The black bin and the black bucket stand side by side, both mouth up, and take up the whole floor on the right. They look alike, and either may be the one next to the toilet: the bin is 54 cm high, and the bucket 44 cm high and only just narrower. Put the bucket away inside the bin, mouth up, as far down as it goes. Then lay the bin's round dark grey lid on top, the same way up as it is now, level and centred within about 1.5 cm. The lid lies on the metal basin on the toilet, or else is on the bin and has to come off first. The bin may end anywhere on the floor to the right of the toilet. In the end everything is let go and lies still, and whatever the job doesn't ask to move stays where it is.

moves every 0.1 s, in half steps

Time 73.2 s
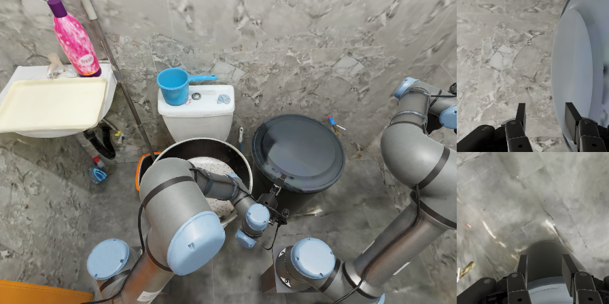C557 R702710408499600500461499408036 L567732374555509583497600492041

hold
hold
hold
hold
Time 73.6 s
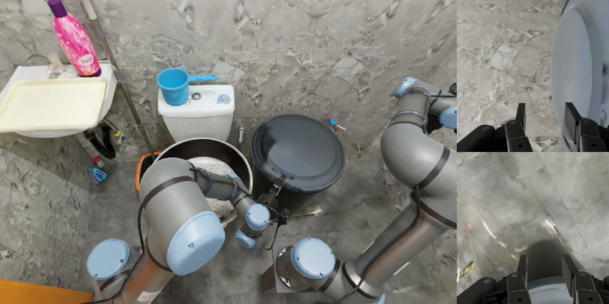C557 R702710408499600500461499408036 L567732374555509583496600492041

hold
hold
hold
hold
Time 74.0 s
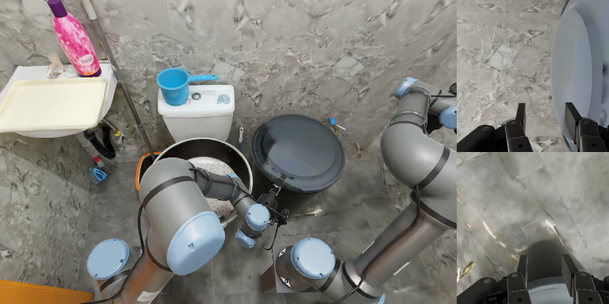C557 R702710408499600500461499408036 L567732374555509583496600491041

hold
hold
hold
hold
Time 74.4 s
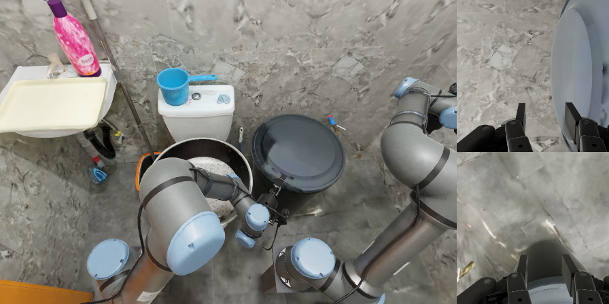C557 R702710408499600500461499408036 L567732374555509583496600491041

done
